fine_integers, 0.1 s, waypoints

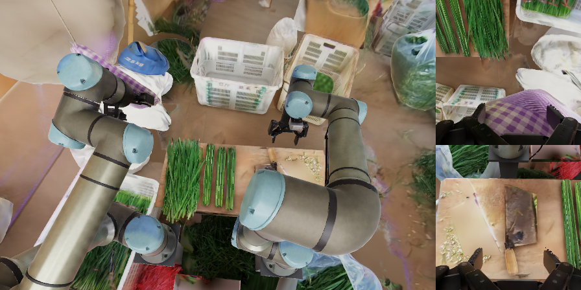R 403 -238 221, -26 -1 -97, -2 100 0, 87. L 375 313 438, 51 0 -86, -1 100 0, 88. Camera -127 2 1028, 52 3 -85, 8 -100 1
40296,-23805,22135,260,-28801,78,8711,37466,31314,43818,-100,26106,-25,8758

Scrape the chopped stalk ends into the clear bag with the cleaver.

done
